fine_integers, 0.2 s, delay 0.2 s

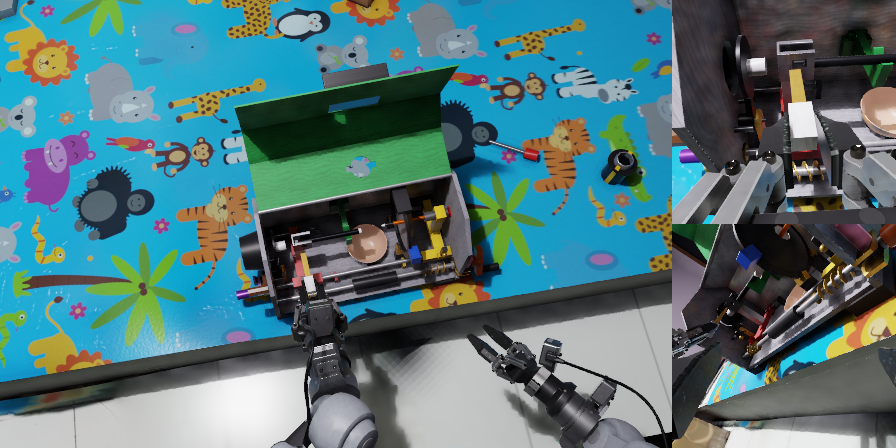R 349 -211 309, 79 61 -10, 28 -50 -82, 100. L 465 68 367, 87 4 -50, 5 -100 0, 16. Camera 105 84 1605, 35 -6 -93, -17 -99 0
34885,-21090,30856,-17800,2803,-11203,9977,46488,6772,36716,-27020,-670,-15614,1591

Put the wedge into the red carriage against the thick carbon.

34885,-21090,30855,-17777,2820,-11197,10001,46671,6476,36424,-26983,-612,-15649,0
